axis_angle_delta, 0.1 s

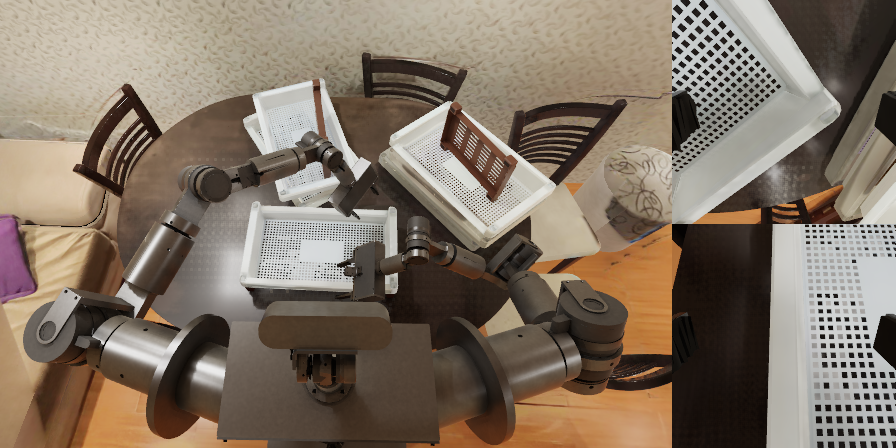R 274 -12 156, 3 67 -74, 100 -4 1, 96. L 527 -92 192, 7 -34 -94, 75 -60 28, 96. Camera -126 -25 1325, 45 2 -89, 2 -100 -2

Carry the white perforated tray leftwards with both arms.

right position: 0.0 0.0 0.0; rotation: -0.12 -0.91 -0.39 0.1
left position: 0.3 2.0 -2.4; rotation: -0.04 0.53 0.84 11.2; gripper: 9.6
